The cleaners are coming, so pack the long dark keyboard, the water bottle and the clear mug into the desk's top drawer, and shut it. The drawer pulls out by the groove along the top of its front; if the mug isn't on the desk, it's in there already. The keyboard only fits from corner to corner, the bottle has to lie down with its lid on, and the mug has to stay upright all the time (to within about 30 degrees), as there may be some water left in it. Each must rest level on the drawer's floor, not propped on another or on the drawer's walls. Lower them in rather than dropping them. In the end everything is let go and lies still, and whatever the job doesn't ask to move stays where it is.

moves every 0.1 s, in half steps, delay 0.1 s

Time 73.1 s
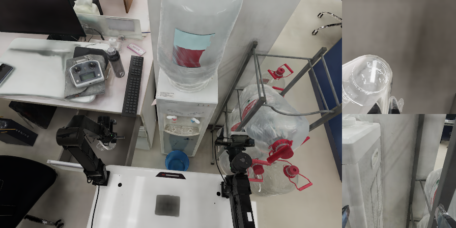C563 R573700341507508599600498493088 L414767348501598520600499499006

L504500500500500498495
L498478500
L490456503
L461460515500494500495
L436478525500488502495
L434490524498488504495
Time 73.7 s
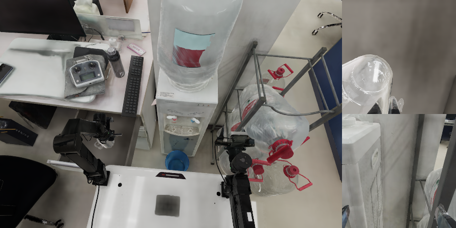C563 R573700341507508599600498493088 L410762350503598521600497503006

L436492525500490504495
L432494526500490502495
L432494526500490502495
L430498526500490502495
L428502526500490502495
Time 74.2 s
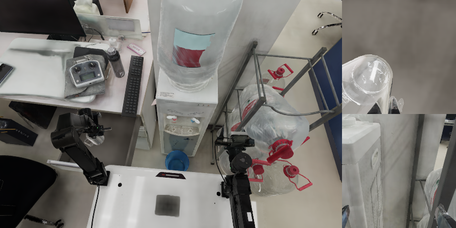C563 R573700341507508599600498493088 L395761355500598520599497513006

L445502519500494502495
L449502516500494502495
L451504516500494502495
L445504517500492504495
L465500511
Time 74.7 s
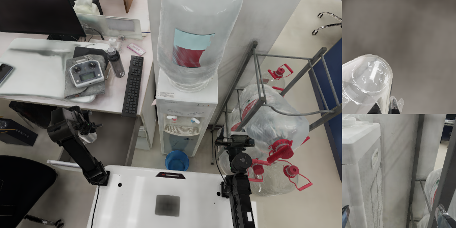C563 R573700341507508599600498493088 L382763360499598520598497521006

L473502508500496504495
L473504508
L469504509500496502495
L471500510
L483504507
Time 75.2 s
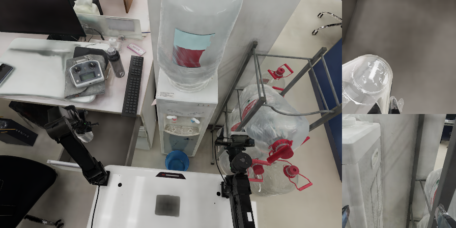C563 R573700341507508599600498493088 L377764361498598520597497524006

L490508503500498502495
L492512503
L490510505
L492508505
L492504505
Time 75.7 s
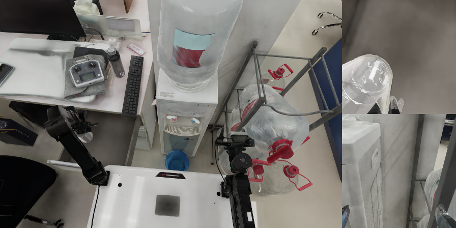C563 R573700341507508599600498493088 L376767361498598520597497524006

L494502502
L494502500
L494502500
L494502500
L494502500
L494502500
L494502500
L494502500500500502527
L494502500500500504527
L496472494500500504520
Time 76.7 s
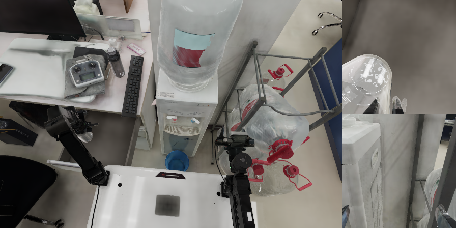C563 R573700341507508599600498493088 L375767362498598520597497524021

L499442488
L503412486
L508400481498502500500
L513390483500506500500
L517386487500508500500
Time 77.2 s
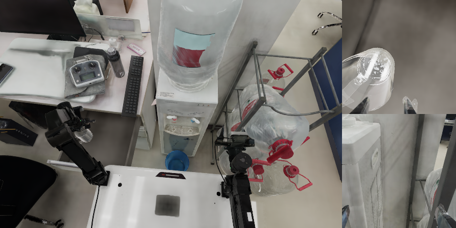C563 R573700341507508599600498493088 L376751360496598522597498524032

L532390497502512498500
L545394508502512498500
L558426523502512498540
L561454533502508498540
L559470535502506498540
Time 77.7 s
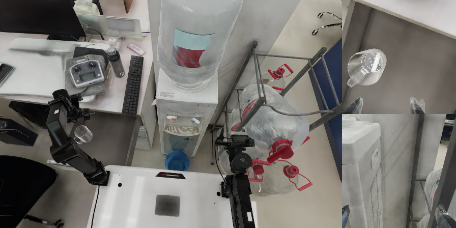C563 R573700341507508599600498493088 L386728365499597525599498514065

L555474540504504500523
L558482543502504502511
L558488545502504502500
L558490545502502500500
L556488546504502500500
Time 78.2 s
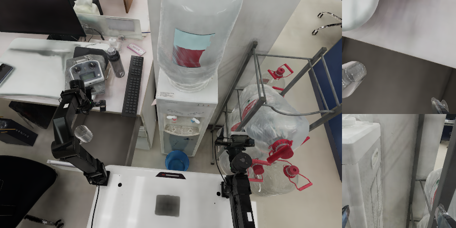C563 R573700341507508599600498493088 L400724376500596528600497509088

L556486548504504502500
L556488548
L556488548502504502500
L556488546502504502500
L556486546504504502500
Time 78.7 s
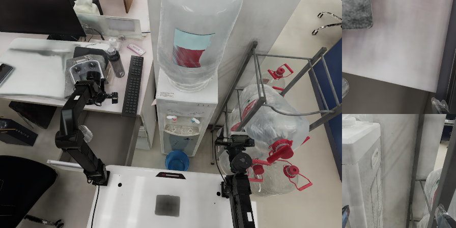C563 R573700341507508599600498493088 L413722386502595530600497504088

L556488546
L556488546502502502500
L556488546502504502500
L556488546504504502500
L554488544504504502500
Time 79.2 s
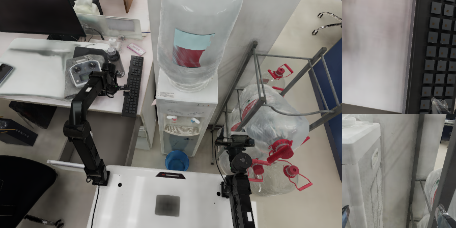C563 R573700341507508599600498493088 L427721398503595532600497500088

L532490525
L526490522
L524490522500500502500
L530492524502502502500
L526492518
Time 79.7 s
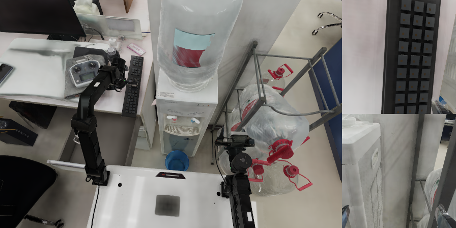C563 R573700341507508599600498493088 L436719406504594534600497497088

L515492513502502502500
L511494511
L509494509
L511492509
L511492509
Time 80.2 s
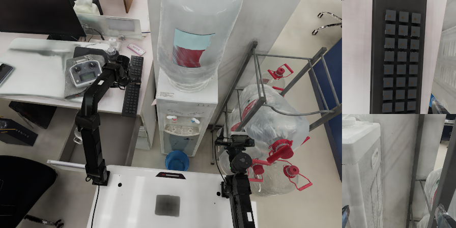C563 R573700341507508599600498493088 L440719409504594534600497496088

L511492509502502502500
L511494509
L506494505
L502494502
L498494500
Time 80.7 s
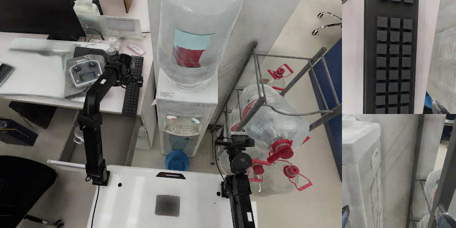C563 R573700341507508599600498493088 L443719411505594535600497494088

L498494500
L498494500
L500494500
L500496500
hold
hold
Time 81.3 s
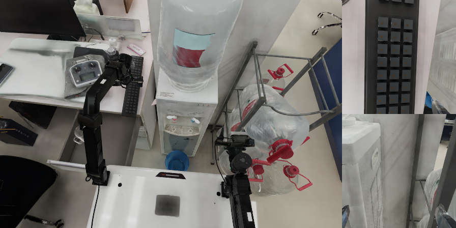C563 R573700341507508599600498493088 L442718411504594535600498495088

hold
L500510520
L501524540
L503540556
L499546562
L500532546
L499536536
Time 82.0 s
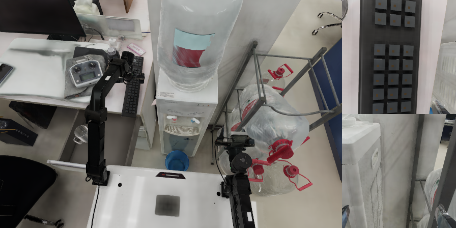C563 R573700341507508599600498493088 L443724421503593535600498495088

L503542536
L503554534
L502558528
L502546524
L502536522
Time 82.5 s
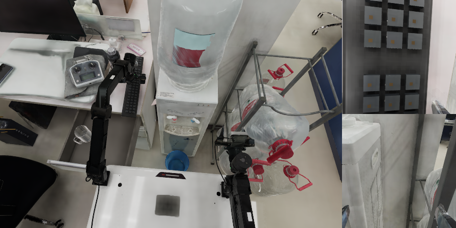C563 R573700341507508599600498493088 L443735428503594534600499495088

L501518514
L501508508
L502502504502500500460
L502502504502500500460
L500502504502500500460
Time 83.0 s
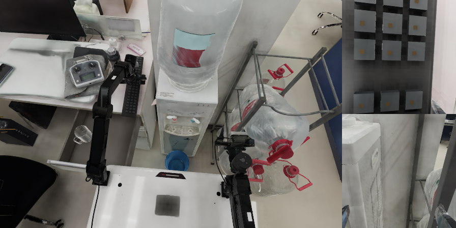C563 R573700341507508599600498493088 L443739430503594534600498495081

L498502504502500500460
L500502504502500500460
L500476502
L500450500
L490444473500504500490
L482444449502510500490
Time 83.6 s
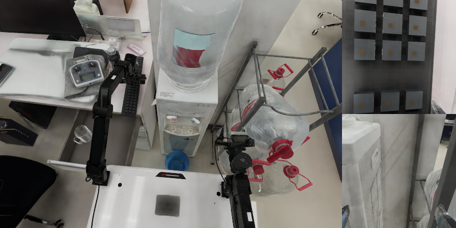C563 R573700341507508599600498493088 L443736428503594533600499495081

L480452450504512500490
L480458453508514497490
L480468450510516497490
L479474438506518498490
L485474463508512497490
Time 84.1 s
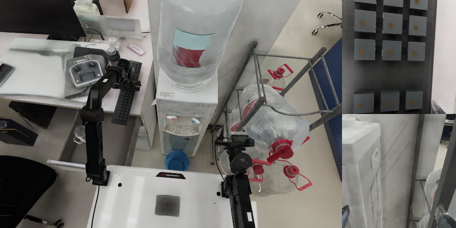C563 R573700341507508599600498493088 L437733413506595531599499486081

L487474465508512497490
L484474455510514497490
L479476436506518498490
L485478459506512498490
L485478463508514497490
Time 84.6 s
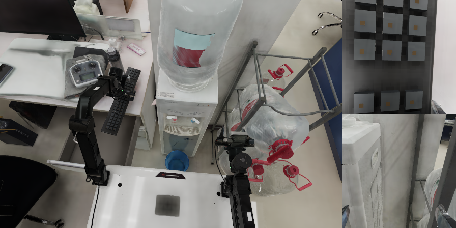C563 R573700341507508599600498493088 L432732398509595530597499476081

L484480453508516497490
L477480438504518498490
L483482461504512500490
L481484461506514498490
L476484452506516498490
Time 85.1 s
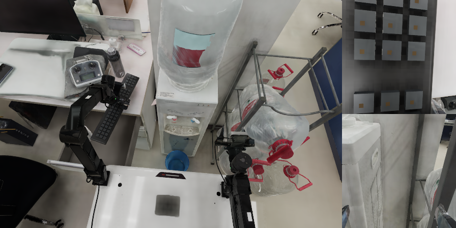C563 R573700341507508599600498493088 L427731387512595530595499467081

L465486439504518500490
L479486462502514500490
L477488462502516498490
L470488454502518498490
L459488441502518500490
